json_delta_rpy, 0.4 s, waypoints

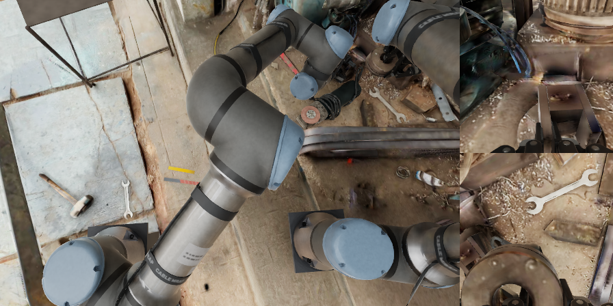R 470 -520 248, -1 0 -100, -98 -17 1, 33. L 591 -451 102, 56 -64 -53, -75 -66 0, 11. Camera 78 -3 909, 24 -5 -97, -7 -100 4

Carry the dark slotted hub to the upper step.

{"right": {"position": {"x": 0.0, "y": 0.0, "z": 0.1}, "grip": 0.00}, "left": {"position": {"x": -0.7, "y": -2.5, "z": 8.1}, "rotation": {"roll": -0.1, "pitch": 0.1, "yaw": -0.1}, "grip": 0.00}}
